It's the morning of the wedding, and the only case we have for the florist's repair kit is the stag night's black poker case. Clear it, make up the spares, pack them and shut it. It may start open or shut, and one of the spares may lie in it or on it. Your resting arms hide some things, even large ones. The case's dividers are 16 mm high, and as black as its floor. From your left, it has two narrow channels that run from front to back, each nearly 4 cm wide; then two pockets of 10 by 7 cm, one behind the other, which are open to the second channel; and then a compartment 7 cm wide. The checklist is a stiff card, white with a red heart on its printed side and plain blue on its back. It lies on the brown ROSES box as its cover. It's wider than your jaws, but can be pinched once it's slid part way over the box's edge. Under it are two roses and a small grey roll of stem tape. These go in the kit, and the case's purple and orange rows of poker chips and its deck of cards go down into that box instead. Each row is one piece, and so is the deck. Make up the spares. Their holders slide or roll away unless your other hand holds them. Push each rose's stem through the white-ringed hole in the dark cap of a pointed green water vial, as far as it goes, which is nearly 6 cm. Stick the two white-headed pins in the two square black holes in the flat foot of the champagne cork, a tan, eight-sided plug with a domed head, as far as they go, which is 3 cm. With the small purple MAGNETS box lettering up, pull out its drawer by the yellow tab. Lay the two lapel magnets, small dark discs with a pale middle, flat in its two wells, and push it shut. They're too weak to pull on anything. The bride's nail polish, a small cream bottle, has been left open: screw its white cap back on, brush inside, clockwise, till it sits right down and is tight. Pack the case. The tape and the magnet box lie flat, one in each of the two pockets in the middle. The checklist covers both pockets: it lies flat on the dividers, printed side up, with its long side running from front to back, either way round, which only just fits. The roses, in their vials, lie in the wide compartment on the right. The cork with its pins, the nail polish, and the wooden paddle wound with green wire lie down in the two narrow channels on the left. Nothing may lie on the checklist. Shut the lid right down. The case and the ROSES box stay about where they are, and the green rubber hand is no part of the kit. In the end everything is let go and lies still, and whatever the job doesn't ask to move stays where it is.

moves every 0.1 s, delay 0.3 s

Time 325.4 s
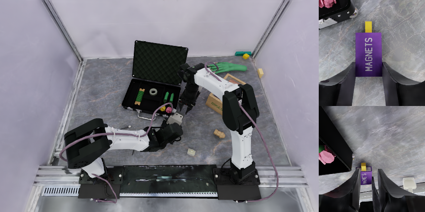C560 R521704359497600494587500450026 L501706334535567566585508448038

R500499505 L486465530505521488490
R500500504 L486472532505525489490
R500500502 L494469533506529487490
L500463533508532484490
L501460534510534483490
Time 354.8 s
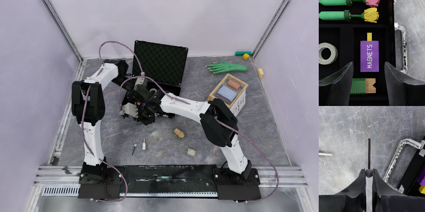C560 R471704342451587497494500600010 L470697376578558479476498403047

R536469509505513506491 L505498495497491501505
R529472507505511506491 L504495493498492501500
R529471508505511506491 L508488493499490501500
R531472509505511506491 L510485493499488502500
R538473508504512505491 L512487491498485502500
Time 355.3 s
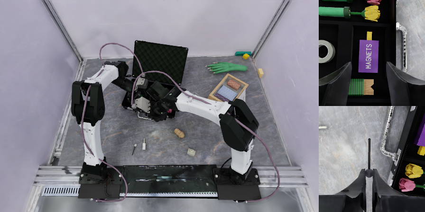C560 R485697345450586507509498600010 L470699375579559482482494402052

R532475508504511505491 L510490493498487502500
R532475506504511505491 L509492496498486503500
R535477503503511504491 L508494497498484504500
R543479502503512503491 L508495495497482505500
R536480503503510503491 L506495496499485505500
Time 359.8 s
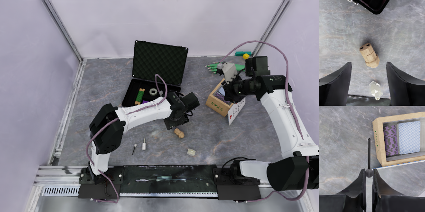C560 R561665357467581549575491565010 L509698337496595532590489542052

R501502500 L494503500503483509500
R501502500 L495505499503485509500
R501502500 L494506497502486509500
R501502499 L495505497501487508500
L494504497501488508500
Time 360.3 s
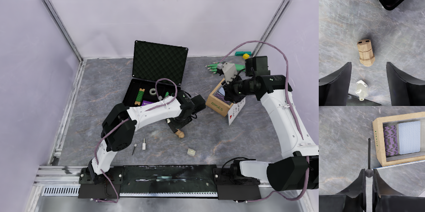C560 R561665357467581549575491565010 L511700335486596526579495562052

L493502499502492507500
L491502500503495507500
L491501500503498506500
L492500502503499506500
L492500502504500505500
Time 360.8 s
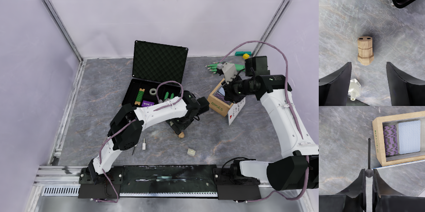C560 R561665357468581549576491565010 L512701334480596521570499571052

L492500502504500505500
L493501503504500505500
L493501503504500505500
L494501504503500504500
L496501504502500502500
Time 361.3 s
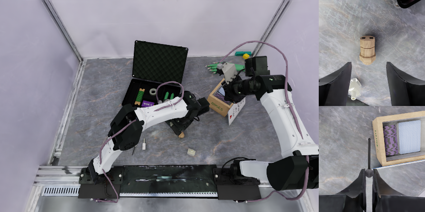C560 R561665357468581549576491565010 L512701333479595521570500572052

L498500503
hold
hold
hold
hold
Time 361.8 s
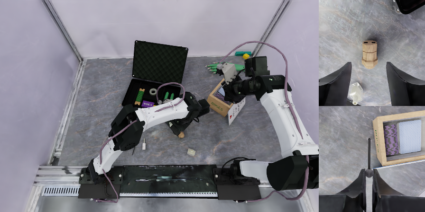C560 R561665357468581549576491565010 L510701334475594524570500572052

L501508500
L503515499
L502515499
L503519499
L503520499
L504521499
L503520498
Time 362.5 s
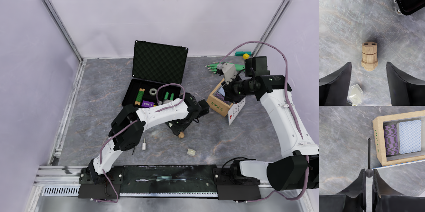C560 R561665356468581549576491565010 L510703334475594524570500572052

L504518498
L504515498
L503514498
L503515498
L502516497
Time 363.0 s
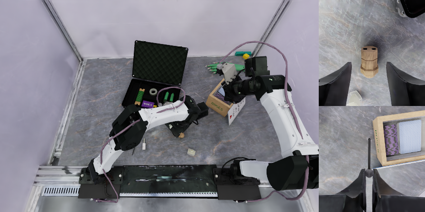C560 R561665356468581549576491565010 L511708334475594524570500572052

L502513497
L502511497
L502508498
L502508498
L502508497
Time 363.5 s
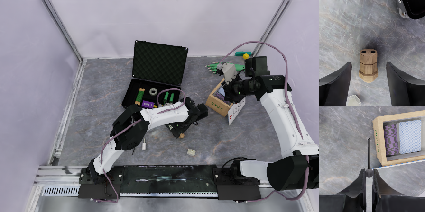C560 R561665356468581549576491565010 L511710334475594524570500572052

L501508497
L501507497
L501504497
L502501498
hold
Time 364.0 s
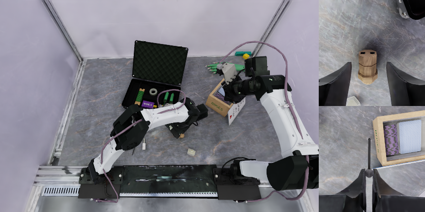C560 R561665356468581549576491565010 L511712334475594524570500572052

hold
hold
hold
L500500499499501501460
L500500499499501501460
L500500499499500501460
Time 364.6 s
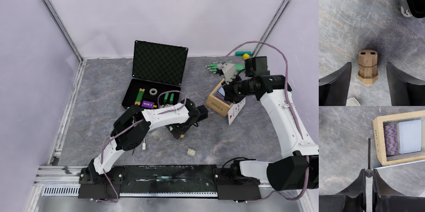C560 R561665356468581549576491565010 L511712334476594524570500572052

L500499500499500500472
L500499500499500500472
L500499500500500500472
R495502502503497500491
R490504503506494500491
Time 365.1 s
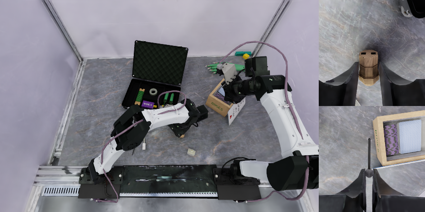C560 R561665356468581549576491565010 L511712334475594524570500572030

R482507507513488500491 L500493500
R474505512519483500491 L500487500
R468503517524479501491 L497477501500504500490
R466500521527478501491 L496468504500508498490
R465499524528477501491 L491469507500516496490
R464498525529477501491 L487468511501522494490
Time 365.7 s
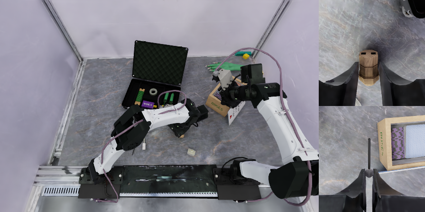C560 R557671354463578551569486571010 L511711334475594524570501572030

R464496525529476502491 L485466514502527491490
R463495525530476502491 L484469518502529490490
R463493524531476502491 L487473520503531489490
R461492522531476502491 L490478519503532489490
R461490521532476502491 L490479518503533489490
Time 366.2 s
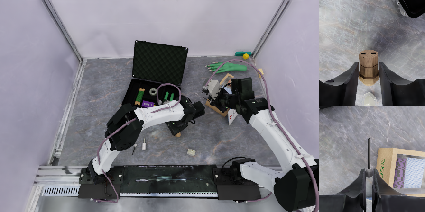C560 R546677358449565557551469580010 L505705335481595525584503555030

R461490521532476502491 L492478518503533488490
R461492521531476502491 L493477519504533487490
R461495520530476502491 L492476519505533487490
R461495518530476502491 L491477518505533487490
R461493516531475502491 L492477518505534487490
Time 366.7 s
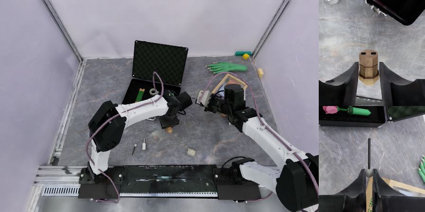C560 R535681362434548558531448579010 L497702339496597525597498524030

R460492515532475503491 L492477518505534487490
R460492514532475503491 L492477517505534487490
R460493512532475503491 L491477516505534487490
R461492510532476503491 L490477516506534487490
R462491509532476503491 L490477515506534487490
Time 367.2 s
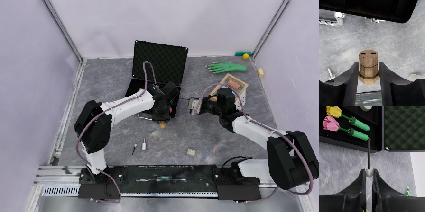C560 R524687366420534549513430570010 L491698344512597520599489490030

R462492508532476503491 L490477515506534487490
R462491508532476503491 L490477514506534486490
R461489510533475504491 L490475514506534486490
R461486509533476504491 L493474513506530487490
R461487506532477504491 L498473512507525488490
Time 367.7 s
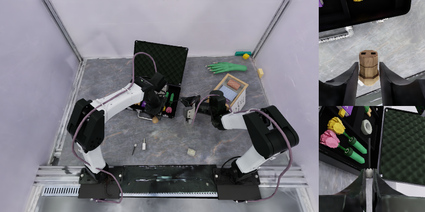C560 R513693369409523534498415553010 L484695348526596510589480458030

R471487502525483503491 L503478509507518490490
R474487495519488503491 L505483506506512492490
R478488492514492503491 L505486505505508493490
R478490491511494502491 L506486507505505493490
R481495492508495501491 L506486508505503493490
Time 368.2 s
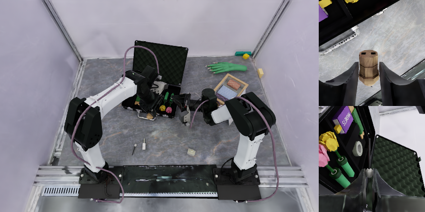C560 R502693371403514519491404528010 L480692350535594503574474438030

R487498496506497501491 L506486509506502493490
R490499498505499501491 L506487509506502494490
R490499498504499501491 L505489508505501495490
R489501496503500500491 L505489507505501496490
R489502495 L504491506504500497490
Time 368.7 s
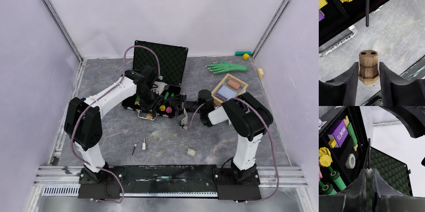C560 R497690367402511514492403521010 L481691350537593501571473436030

R491503496 L502494504503500498490
R494502497 L501499502
R497501499
R497500501 L499503499
R497500501 L499503499
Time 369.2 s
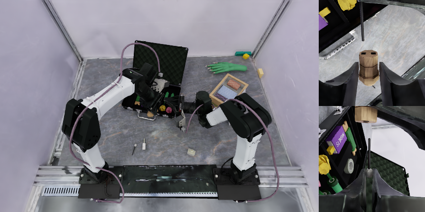C560 R494690365402511513491402520010 L482688352541591506569473433030

R497500500 L499503498
R497499500 L499503498
R497500500 L499503498
R498501500 L499503498
R499502501 L499503498
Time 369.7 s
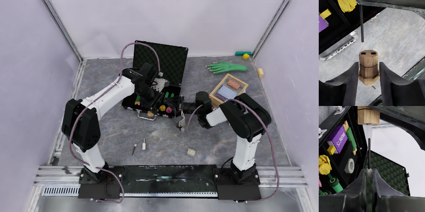C560 R494690365402511514492402519010 L482688353541591506569473433030

R500503501 L499503498
R500503501 L499503499
L499503498
L499503499
L499503499
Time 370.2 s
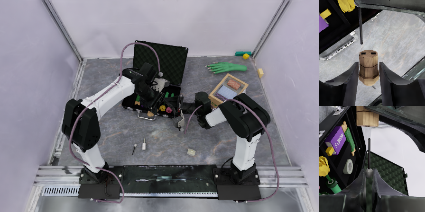C560 R493690365402511514492402519010 L482688353541591506569473433030

L499503499
L499503499
L499502499
L499502499
L499502499
L499502499
L499502499
L499502499
L499502499
L499502499
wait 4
R498499498 L500501500501499499490
R497499496 L500501500503499498490
R495499494 L500500501503499498490
R494499493 L502495503504499497490
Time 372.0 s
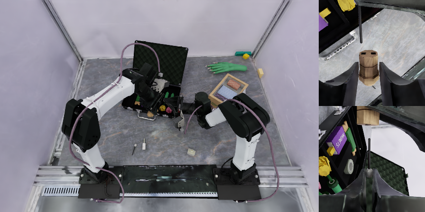C560 R493690365402511514492402519010 L482688352541591505570473433030

R496499494 L504489506505499496490
R498499496 L503488506505499496490
R500500497 L502488504504499497490
R500500497 L502489504504499497490
R500500497 L501492503502499498490
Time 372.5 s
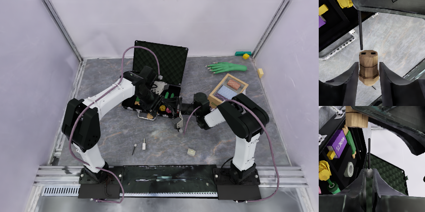C560 R492690364402511513491402518010 L481691351540591505570473434030

R500500496 L501497502
R500500496
R501501496
R502501497
R501499499
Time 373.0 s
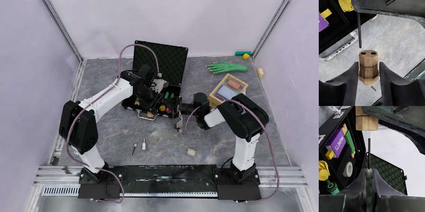C560 R492690364402511514492402518010 L482688352542590508570473433030

R501498500
R500497500
R500497500
R500497500
R500497500
R500497500
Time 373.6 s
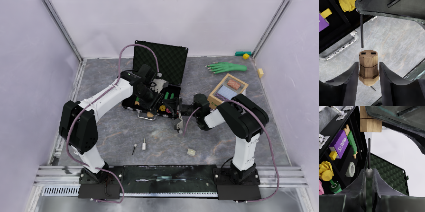C560 R492691363402511514491402519010 L482688352542590508570473434030

R500497500
R500498500
hold
hold
hold
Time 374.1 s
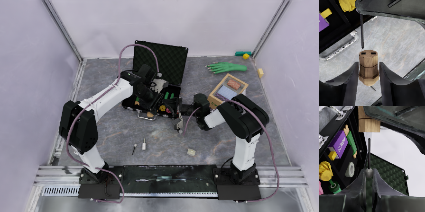C560 R492690363402511514492402519010 L482688352542590508570473434030

hold
hold
hold
hold
hold
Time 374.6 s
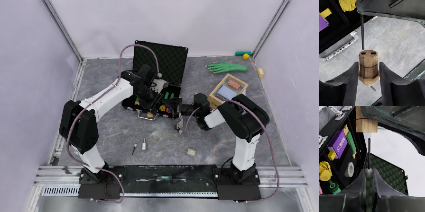C560 R492690363402511514492402519010 L482689352542590508570473434030

hold
hold
R500501501
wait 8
R499501500
R498501499500499500491
R496502497
R494502494500498500491
R494502494
R494503494
R495504495499498500491
R495504495
R494504493 L501500501
